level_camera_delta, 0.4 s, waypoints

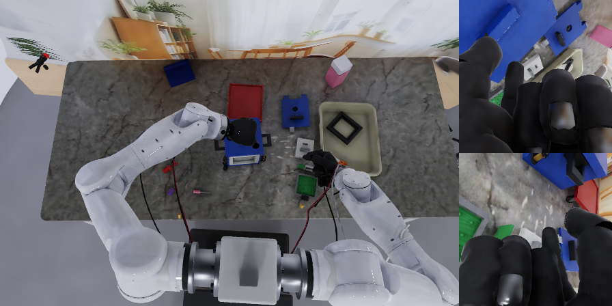R 269 1161 404, -81 9 58, -29 -92 -26, 18, tips -7 -130 209, 0 -149 196, -25 -123 111, 3 -113 108, 6 -116 93. L 46 1107 455, 1 100 1, 100 -1 4, 17, tips 20 141 194, 29 163 184, -4 137 98, 19 125 96, 23 129 78. Camera 1277, 0 94 34, 100 0 0

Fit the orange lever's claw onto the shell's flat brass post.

R548520506514469454503t500500500i500500500 L500500500500500500504t501500500i500499500m500500500
